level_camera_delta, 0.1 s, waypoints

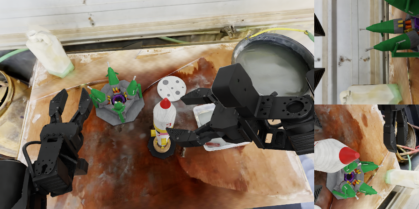R 47 451 190, -65 70 31, 43 -1 90, 81. L -233 509 281, -7 25 97, -100 0 -7, 48. Camera 761, 0 90 44, 100 0 0

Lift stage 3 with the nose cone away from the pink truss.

R484537505499500498501 L500500500500501501501
